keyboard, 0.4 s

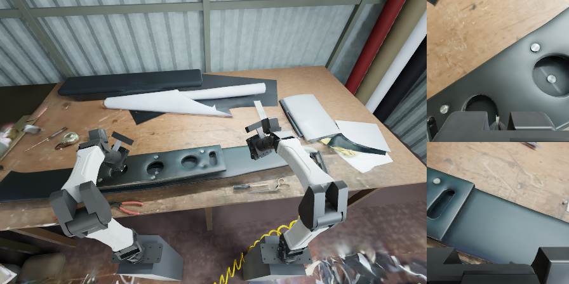R 201 704 489, -27 83 48, 87 0 50, 38. L -441 735 442, 7 90 44, 90 13 -41, 3. Camera 872, 0 77 63, 100 0 0

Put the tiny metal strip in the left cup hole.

R> z2 L> a20 f53 k7 q3 l3 x3
